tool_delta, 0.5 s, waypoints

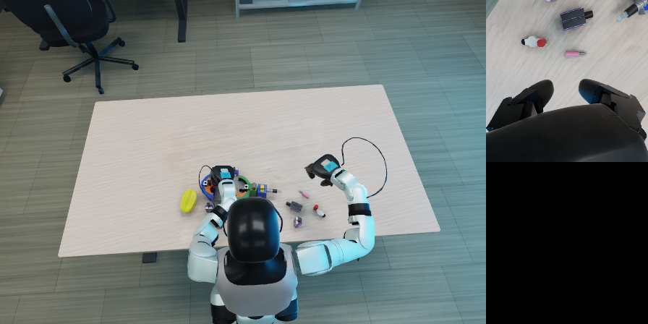R 252 931 424, -1 100 0, -75 0 66, 29, tips -11 63 126, -11 100 124, -47 42 56. L -104 1056 472, -19 98 5, 8 -3 100, 0, tips 8 77 122, 8 84 125, 46 40 54. Camera 1105, -2 88 47, 100 2 0

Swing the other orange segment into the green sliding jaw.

R500500500500500501505t500501500m500500500 L495478504502498503500t500500500
